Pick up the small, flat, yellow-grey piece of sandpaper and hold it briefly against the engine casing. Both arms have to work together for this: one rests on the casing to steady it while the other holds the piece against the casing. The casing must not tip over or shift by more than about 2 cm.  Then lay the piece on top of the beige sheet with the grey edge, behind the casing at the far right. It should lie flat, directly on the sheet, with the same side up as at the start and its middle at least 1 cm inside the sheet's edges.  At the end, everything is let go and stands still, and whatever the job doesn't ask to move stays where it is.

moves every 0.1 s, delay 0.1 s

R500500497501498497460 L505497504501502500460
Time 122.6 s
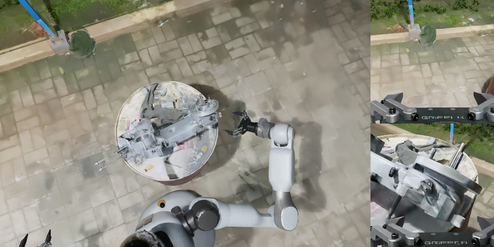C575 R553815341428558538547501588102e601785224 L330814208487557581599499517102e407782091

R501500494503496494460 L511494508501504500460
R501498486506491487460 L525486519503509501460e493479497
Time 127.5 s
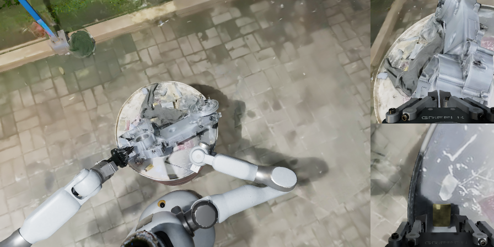C575 R526849308514596524411502545038e599764260 L438791301540570559550537422004e346723194

R500502501
R500503500
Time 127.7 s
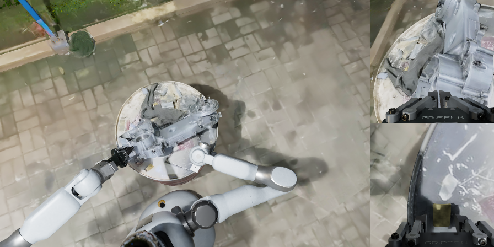C575 R526849308514596524411502545038e599764260 L438791301540570559550537422004e346723194

R500503500
R500503500
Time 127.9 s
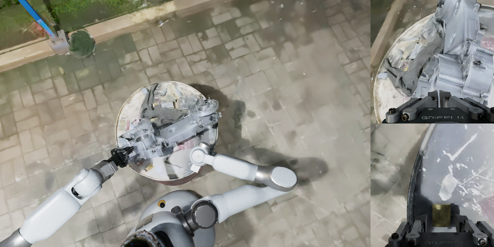C575 R526849309514596524411501545038e599764260 L438791301540570559550537422004e346723194

R500503500
R500504500
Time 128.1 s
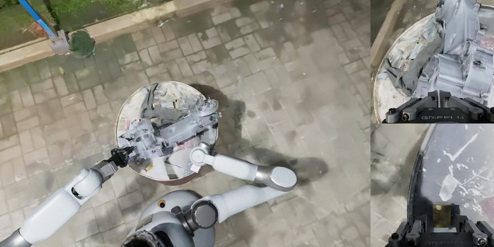C575 R526849309514596524411501545038e599764260 L438791301540570559550537422004e346723194

R500500500
hold
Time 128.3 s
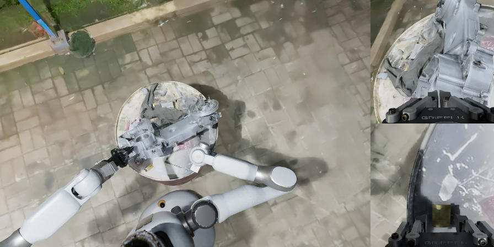C575 R526849309514596524411501545038e599764260 L438791301540570559550537422004e346723194

hold
hold
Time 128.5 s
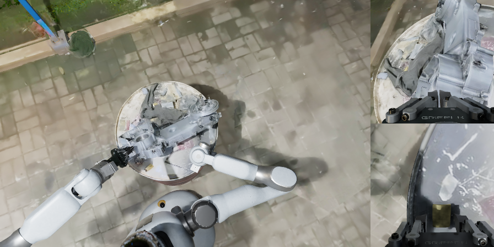C575 R526849309514596524411501545038e599764260 L438791301540570559550537422004e346723194

hold
R500501500500500500480
R500501500500500500480
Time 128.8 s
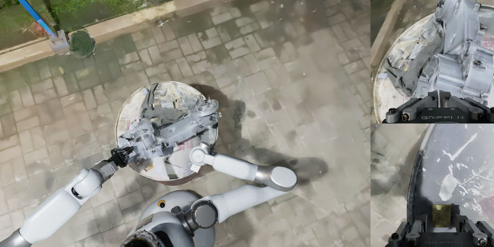C575 R526849309514596524411501545036e599764260 L438791301540570559550537422004e346723194

R500501500500500500486 Le505489497
R500501500500500500494 Le505489497
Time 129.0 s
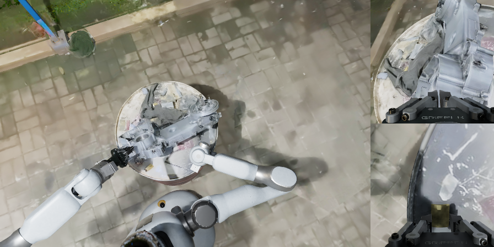C575 R526849309514596524411501546025e599764260 L438791301540570559550537422004e346723194

R499496500501498502494 L498500501
R499491500501496505494 L499502501
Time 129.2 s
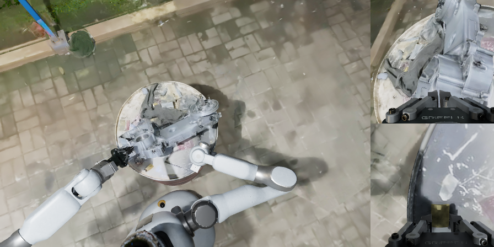C575 R526849309513596524411501545025e599764259 L438791301540570559550537422004e347721193

R500478499503493510504 L500502502e510482498
R500468500505490514500 L501503503e514476498
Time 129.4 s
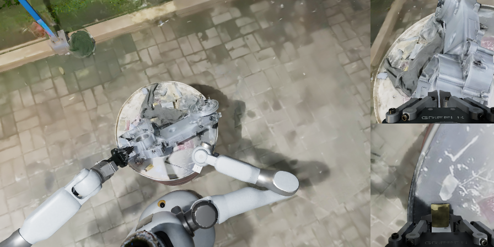C575 R525847308507597525409497540025e601765252 L438792301540570559550537422004e347720194

R498459502506490517500 L500503504
R495455505505491518500 L499504504
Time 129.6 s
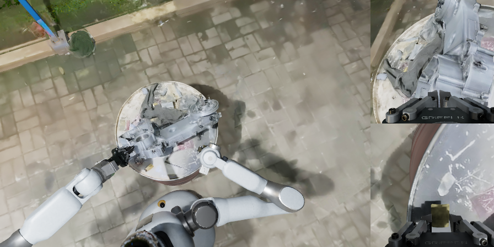C575 R524840307494596527406485532025e604768237 L439792302540570559550537422004e350716194

R491453510504494517500e499503463 L501504504e511484501
R487453514502496516500e500494485 L501505505e514480501
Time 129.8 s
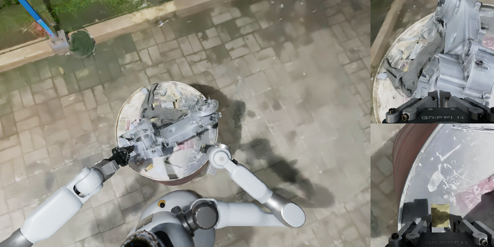C575 R522831308479594528407472525025e604771226 L439793303540570559550537422004e351715194

R485455515499497513500 L499503505
R482456518498498512500 L498503505
